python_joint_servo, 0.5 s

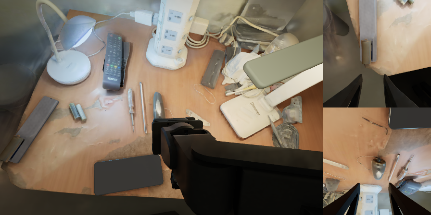R joints -75 24 105 -93 53 66 -4, 509 -116 83, 50 -2 -86, 4 100 0, 45. L joints 42 -49 -56 96 61 12 -69, 466 265 102, 29 -15 -95, -44 -90 1, 33. Camera 399 -29 480, 38 -17 -91, -13 -98 13
right.servo_j([-1.305, 0.414, 1.824, -1.617, 0.925, 1.150, -0.078])
right.gripper.move(0.045)
left.servo_j([0.741, -0.856, -0.974, 1.667, 1.073, 0.205, -1.210])
left.gripper.move(0.033)

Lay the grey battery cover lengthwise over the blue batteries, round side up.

right.gripper.move(0.046)
left.servo_j([0.750, -0.862, -0.969, 1.672, 1.073, 0.207, -1.211])
left.gripper.move(0.034)
